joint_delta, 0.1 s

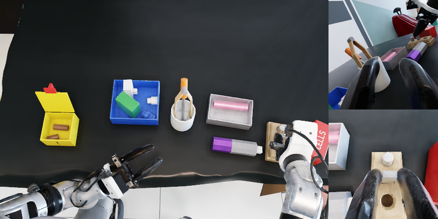R joints -21 -42 -4 16 27 45 15, 362 -291 56, 75 4 -66, 5 -100 -1, 16. L joints -15 26 -59 34 11 -56 30, 237 1 92, 66 -72 20, -62 -67 -41, 21. Camera 91 -61 740, 37 9 -92, 24 -97 0

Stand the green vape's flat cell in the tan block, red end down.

R499503508517492482507484 L500500500500500500500501
